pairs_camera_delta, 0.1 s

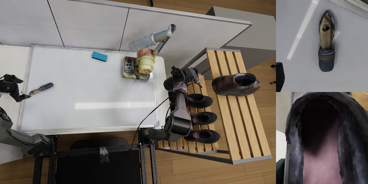R 270 -83 972, 27 -1 96, 46 88 -11, 75. L -655 -14 861, 8 8 99, -52 -84 12, 95. Camera 1057, 24 -29 -93

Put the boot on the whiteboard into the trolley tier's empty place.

R: position x=+56 y=-7 z=+53 rotation rx=-3.2 ry=+5.2 rz=+10.1 grip=-41 | L: position x=+0 y=+0 z=+0 grip=-1
